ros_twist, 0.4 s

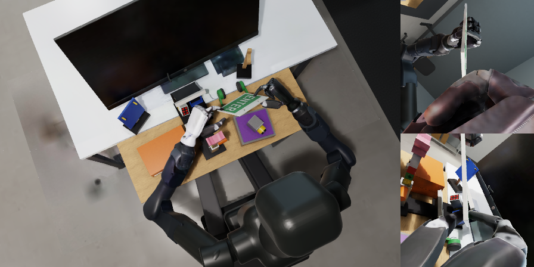R 431 -177 257, 35 91 -22, 80 -16 58, 4, tips 15 102 167, 16 125 181, 0 92 117, -19 97 120, -36 104 117. L 407 -31 328, -13 -99 -7, 78 -15 61, 28, tips -3 94 163, -2 142 175, 10 97 113, 24 100 112, 41 104 109. Camera 177 167 1456, 18 -8 -98, -44 -90 0

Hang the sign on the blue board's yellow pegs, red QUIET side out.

right_twist: {linear: {x: 0.000, y: 0.000, z: 0.000}, angular: {x: 0.00, y: 0.00, z: 0.00}}
right_gripper: {position: 0.000}
right_thumb: {thumb_x: 0.000, thumb_y: 0.000, thumb_z: 0.000}
right_index: {index_x: 0.000, index_y: 0.000, index_z: 0.000}
right_middle: {middle_x: 0.000, middle_y: 0.000, middle_z: 0.000}
right_ring: {ring_x: 0.000, ring_y: 0.000, ring_z: 0.000}
right_little: {little_x: 0.000, little_y: 0.000, little_z: 0.000}
left_twist: {linear: {x: 0.010, y: -0.010, z: -0.010}, angular: {x: 0.07, y: -0.02, z: 0.02}}
left_gripper: {position: 0.034}
left_thumb: {thumb_x: 0.000, thumb_y: 0.000, thumb_z: 0.000}
left_index: {index_x: 0.000, index_y: 0.000, index_z: 0.000}
left_middle: {middle_x: 0.000, middle_y: 0.000, middle_z: 0.000}
left_ring: {ring_x: 0.000, ring_y: 0.000, ring_z: 0.000}
left_little: {little_x: 0.000, little_y: 0.000, little_z: 0.000}
